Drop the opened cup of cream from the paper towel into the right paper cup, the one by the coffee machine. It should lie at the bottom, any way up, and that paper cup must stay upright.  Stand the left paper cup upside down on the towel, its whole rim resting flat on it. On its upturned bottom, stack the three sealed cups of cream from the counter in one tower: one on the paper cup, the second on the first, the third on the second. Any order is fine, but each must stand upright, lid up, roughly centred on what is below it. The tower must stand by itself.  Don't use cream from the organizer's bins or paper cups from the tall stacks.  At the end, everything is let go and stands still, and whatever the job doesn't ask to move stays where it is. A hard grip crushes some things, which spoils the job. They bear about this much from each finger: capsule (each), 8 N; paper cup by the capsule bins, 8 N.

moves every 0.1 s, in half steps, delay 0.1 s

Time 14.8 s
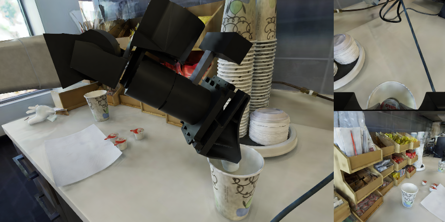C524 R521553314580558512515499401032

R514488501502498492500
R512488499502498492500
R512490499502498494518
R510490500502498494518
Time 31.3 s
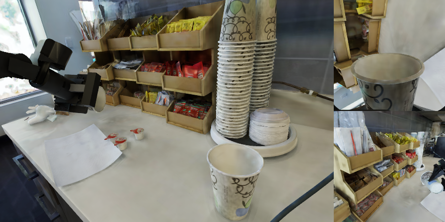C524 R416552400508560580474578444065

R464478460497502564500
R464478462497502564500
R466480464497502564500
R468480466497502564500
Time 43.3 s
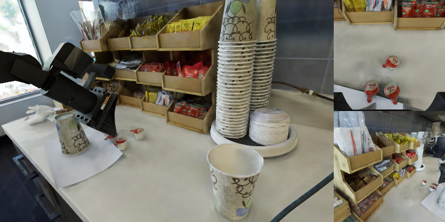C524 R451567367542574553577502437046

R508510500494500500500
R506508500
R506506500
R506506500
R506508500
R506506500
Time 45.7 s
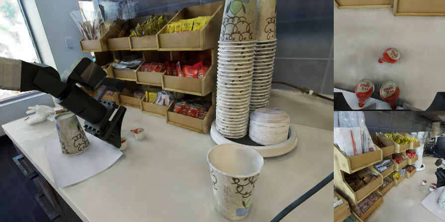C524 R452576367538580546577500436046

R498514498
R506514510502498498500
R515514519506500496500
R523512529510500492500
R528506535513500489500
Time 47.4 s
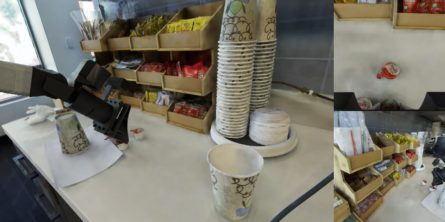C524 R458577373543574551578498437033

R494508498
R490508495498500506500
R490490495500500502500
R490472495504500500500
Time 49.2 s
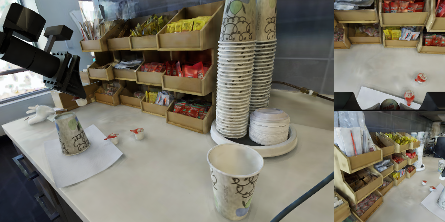C524 R427542382544564563581503441033

R428438468498510502500
R450438468502510500500
R479456471500512498500
R499472474500512496500
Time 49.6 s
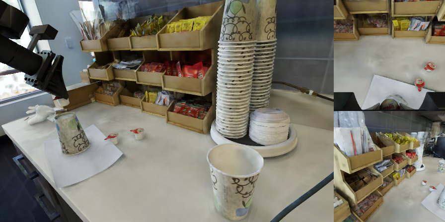C524 R417541381541569560580504441033

R505480478498510496500
R505484484498506496500
R503490488498506496500
R503494490498506498500
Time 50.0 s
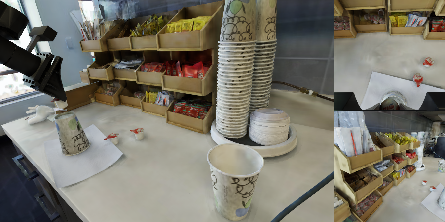C524 R417542380542570558579503439033

R506498492496504498500
R506504492494504498500
R506510492494504498500
R506508492494504498500
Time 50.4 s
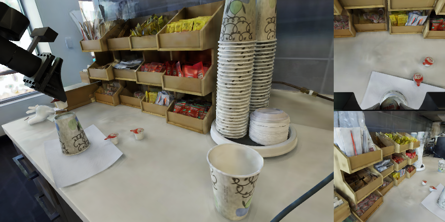C524 R417543380541571557579503439033

R505502490496504498500
R506494492
R506492492
R506492492
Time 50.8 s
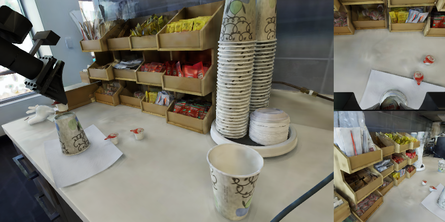C524 R417545380541572556579503438033

R506492492
R506492492
R506492494
R504490496
R504488498
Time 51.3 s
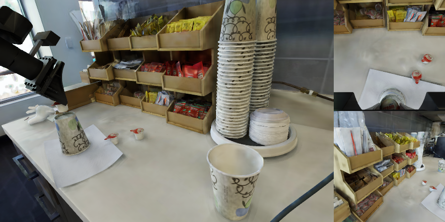C524 R417545379542573554578501437033

R502488500
R502488502
R502488504
R502488504
R502490502
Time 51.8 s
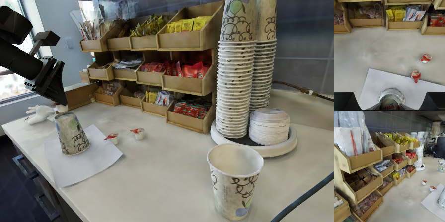C524 R417544379543573554578501437033

R502494502
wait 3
R502494494502502498500
R503490488
R503490488
R502492490
R502492490
R502492490
R502492490
R502492490
R502504490500502500500
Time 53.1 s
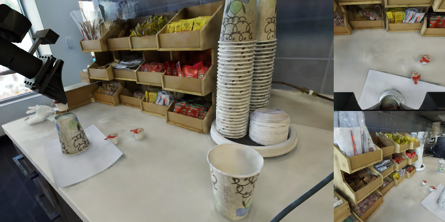C524 R418543379543572554578501437033

R500518494496502502500
R500530496492500504500
R500538498490500504500
R500538498490500504500
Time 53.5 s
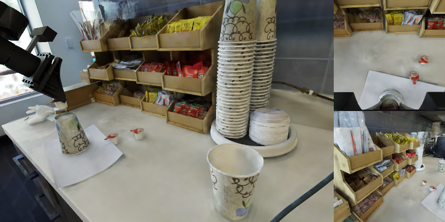C524 R418542378544571555577502437033

R500538498490500504500
R500534498490500504500
R500534500490500504500
R500530500492500504500
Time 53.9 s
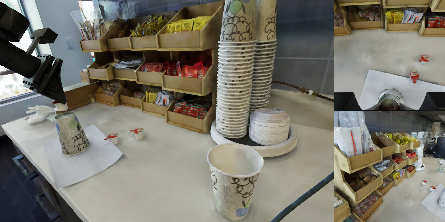C524 R418544378543572554577501437033

R500526502494500504500
R500520502494500502521
R502508502498500502521
R502500502500500500513
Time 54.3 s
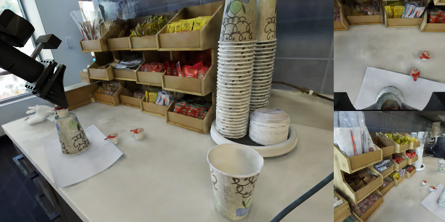C524 R418547378542575552577500437056

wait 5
R498480500506500498500
R498464498510500496500
R502424496521498489500
R504386492531498482500
R532394496531490480500
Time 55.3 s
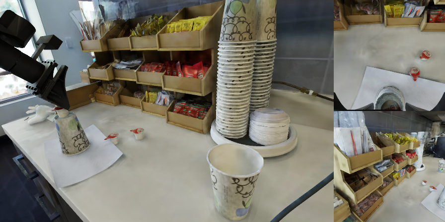C524 R418546377543573552577501436054

R556414503527482477500
R563448511519478479500
R559486519511472483500
R553512527505468488500
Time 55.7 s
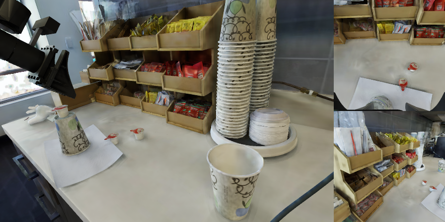C524 R429538374548565559578499437054

R552532529502470492500
R551554523498472496500
R547564520498472496500
R543558518498472496500
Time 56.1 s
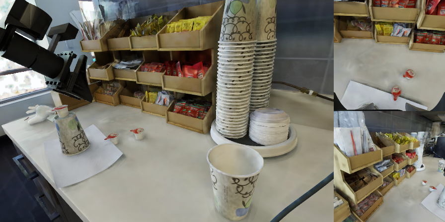C524 R438546375543567560583497444054

R539560516498474498500
R531558516500476500500
R525556513500478500500
R515542513500480500500
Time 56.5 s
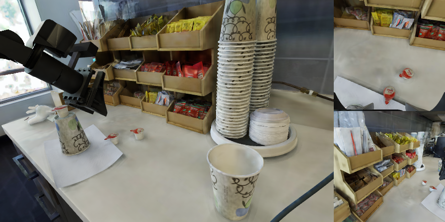C524 R444557374538571560586496450054

R507534516502484500500
R501528516502486502500
R499530514502488502500
R499530512500490504500
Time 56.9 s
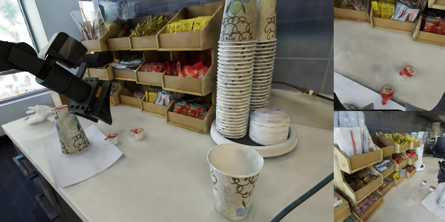C524 R445562374534573560588497453054

R498528510500492504500
R498522510500492502500
R498520510502492502500
R496522508500492502500
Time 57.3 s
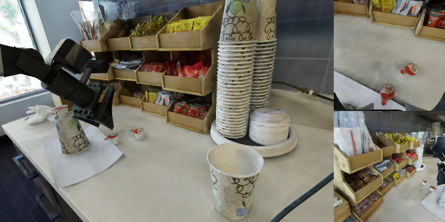C524 R445565374533575558588498453054

R496524508500492504500
R497518510502492502500
R496514508502492502500
R497508510504492500500
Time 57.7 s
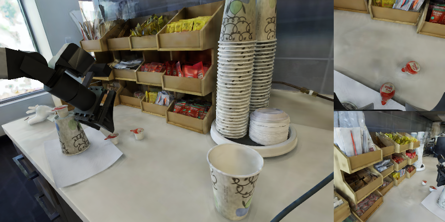C524 R445568374531576557589498454054

R498504510504492500500
R498504510504492500500
R498504510504494500500
R498504510504494500500
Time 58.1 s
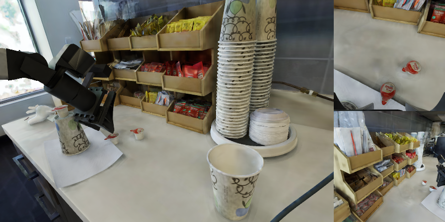C524 R445568374530576558589499455054

R498504508
R500500506
hold
hold
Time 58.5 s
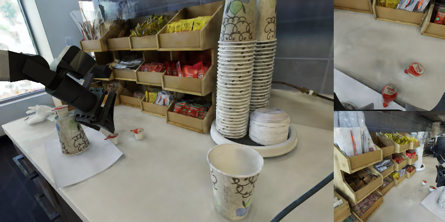C524 R445569375529575560590499457054

hold
hold
R505516512
R509532524
R511542529
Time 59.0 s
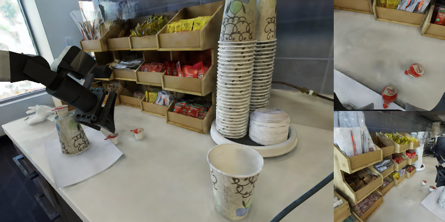C524 R446570376529575560590499457054

R511546529
R509536526
R505526526
R501514520
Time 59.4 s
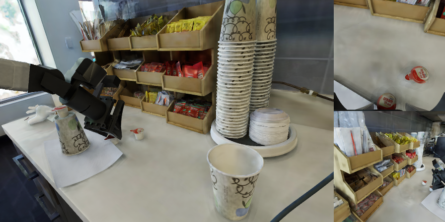C524 R449577379528575559590500457054

R499508516
R497504510
R496504506
R494504504
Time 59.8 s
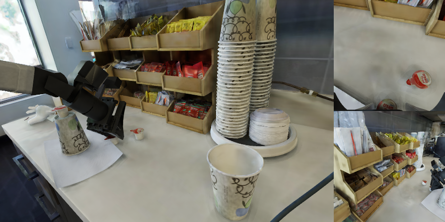C524 R449578381529574560591499458054

R494504504
R492506504
R494506502
R498504500498504502477
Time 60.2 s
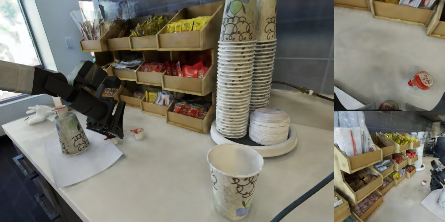C524 R448578382528574561591500458054

R502502498498504500477
R504500496498502500489
R504500498
R502498498
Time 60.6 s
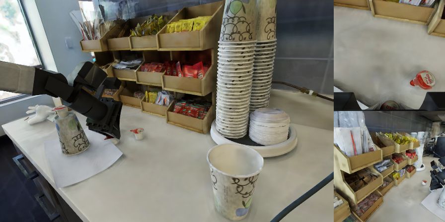C524 R448578382529575560590500457033

hold
R502482498502500496500
R502464498506500494500
R502422498513500485500
R502380498519500479500
R496340500527500473500
R494354502525500477500
R488344507525498477500
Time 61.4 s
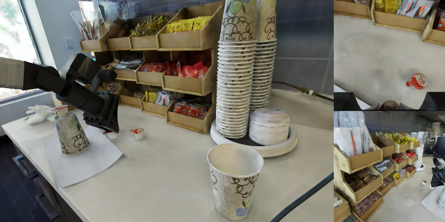C524 R448567381535568564590496456033

R464350506519498483500
R438346503517498489500
R414344494514498493500
R431376489512498495500
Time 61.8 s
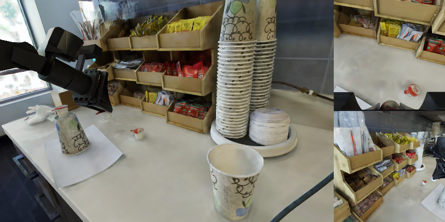C524 R443550384538562569590493457033

R425386478508500500500
R414404466502502506500
R394402457500502508500
R383406452498500510500
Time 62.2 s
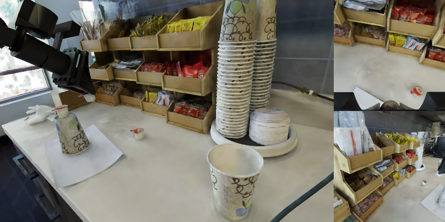C524 R432539384537561570590495457033

R393418445498502510500
R413438442497504510500
R439462451494504508500
R462488462492504508500
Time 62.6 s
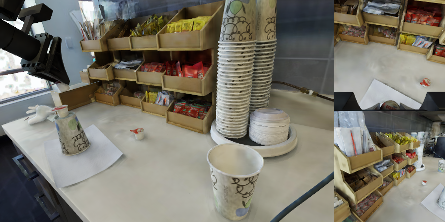C524 R419531380534564569591498458033

R479500473492502506500
R485504481494502506500
R487506487494500504500
R490510491494500504500
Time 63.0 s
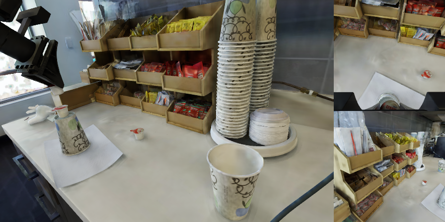C524 R418532378533568566590498456033

R490514495494498504500
R490518495494498506500
R490520495492498506500
R490522495492498506500
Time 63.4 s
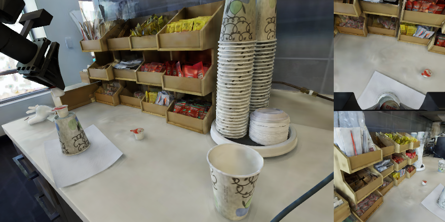C524 R419534378533569564590498456033

R490520493492498506500
R488516493494498506500
R488510491496498504500
R488508491
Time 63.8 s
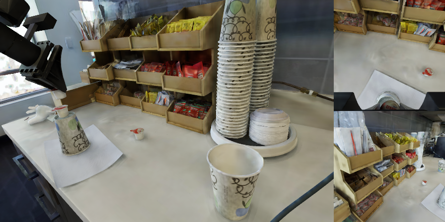C524 R419536379532570563590498456033

R488508491
R488506491
R488502491
R490498493
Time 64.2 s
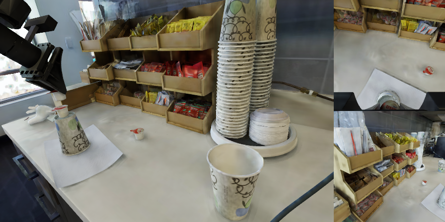C524 R418537378531572562590499456033

R492496494
R494494496
R494492498
R496490498
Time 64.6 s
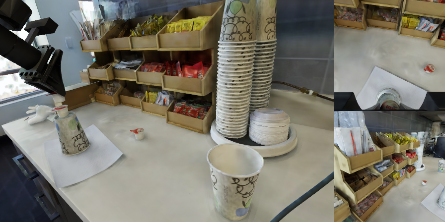C524 R418538378531573561590499456033

R498488498
R498490498
R498492498
R500496500
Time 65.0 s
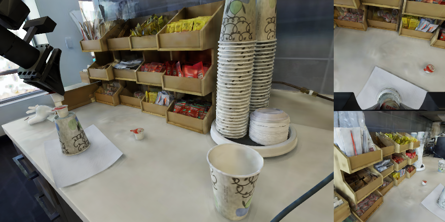C524 R417537377531572562590499456033

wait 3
R500514504496500502500
R500526506494500504500
R502532506492500506500
R502538508490498506500
R502530508492498504500
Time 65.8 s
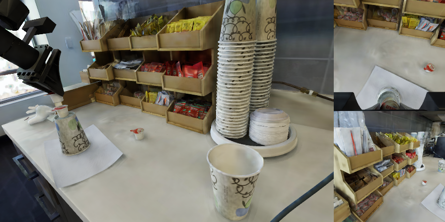C524 R417538377531573561590499456033

R502530508492498504500
R502528508492498504500
R502526510492498504500
R502526510494498504500
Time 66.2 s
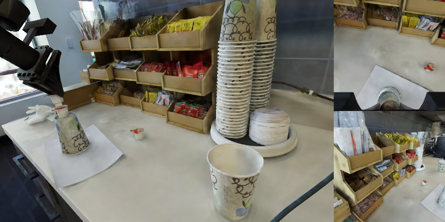C524 R417539377531573561590499456033

R502522508494498504500
R500512504496498502521
R500504502500500502521
R500500502500500500513
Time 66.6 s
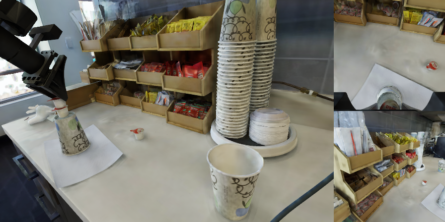C524 R417542378529575559590500456056

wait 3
R498482498506500498500
R498464496510500494500
R504428492519506489500
R507390488529510485500
R532394494529524485500
